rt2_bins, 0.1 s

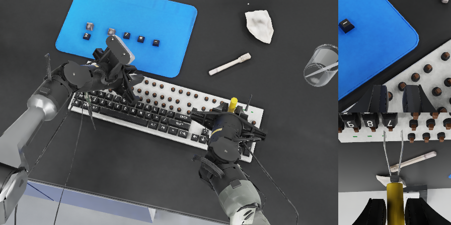R 482 -100 119, 77 -7 -63, 8 100 -1, 14. L 543 140 74, 52 -49 -70, -67 -74 2, 10. Camera 114 -38 990, 36 8 -93, 21 -98 0

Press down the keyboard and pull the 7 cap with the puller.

0 128 128 128 128 128 128 255 121 119 126 127 127 119 228
